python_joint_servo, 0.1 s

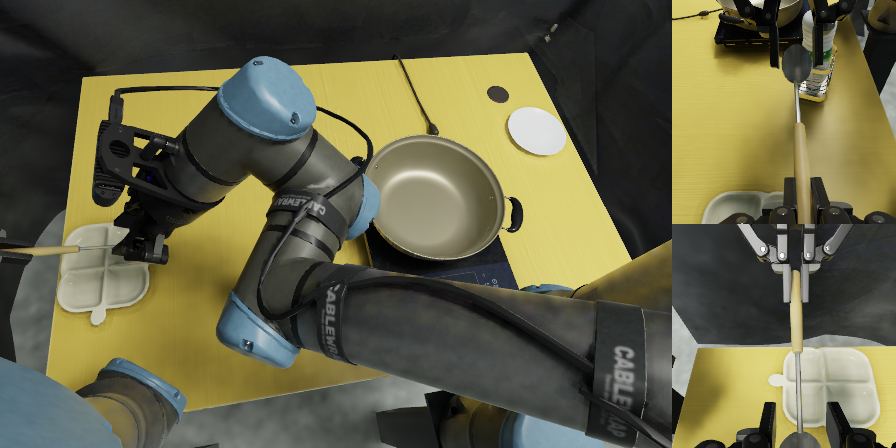R joints -30 -94 -117 -22 110 -23, 331 195 263, 0 69 -73, 100 0 -1, 36. L joints -37 -78 -116 -115 64 152, 330 326 250, 0 -73 -68, -100 0 0, 12. Camera 85 2 762, 41 -15 -90, -17 -98 9
right.servo_j([-0.517, -1.636, -2.044, -0.378, 1.928, -0.401])
right.gripper.move(0.036)
left.servo_j([-0.644, -1.355, -2.030, -2.003, 1.113, 2.650])
left.gripper.move(0.012)

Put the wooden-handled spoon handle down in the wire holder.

right.servo_j([-0.510, -1.653, -2.042, -0.358, 1.921, -0.394])
left.gripper.move(0.000)
